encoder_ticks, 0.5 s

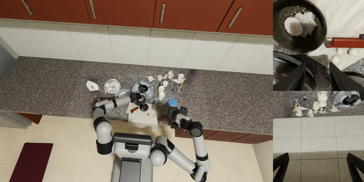R joints 51 71 127 -141 7 -66 -68, 278 -257 406, 79 1 -61, 2 100 4, 89. L joints -47 21 -67 -90 -45 6 -79, 454 -12 65, 9 7 -99, -58 81 0, 37. Camera -149 -26 1298, 51 3 -86, 8 -100 1
2630,2858,3487,443,2124,1291,1273,89,1514,2284,1289,1024,1536,2120,1151,37

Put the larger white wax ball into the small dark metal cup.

2630,2858,3487,443,2124,1291,1273,89,1489,2358,1248,957,1554,2278,1155,36
